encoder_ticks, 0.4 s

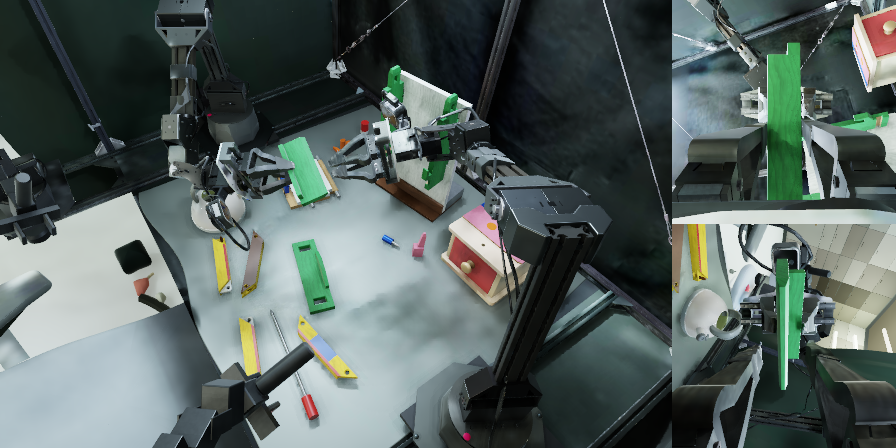R joints -31 9 15 79 83 -40, 10 -33 261, -83 52 -22, -33 -12 94, 31. L joints -34 18 24 102 87 -24, -56 13 251, 70 -70 14, 32 13 -94, 25. Camera -311 -529 794, 35 55 -76, 84 -55 -1
1693,2151,2217,2943,2990,1597,31,1658,2252,2320,3211,3037,1774,25

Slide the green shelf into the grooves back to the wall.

1688,2147,2213,2937,2997,1602,32,1659,2248,2320,3213,3037,1774,0
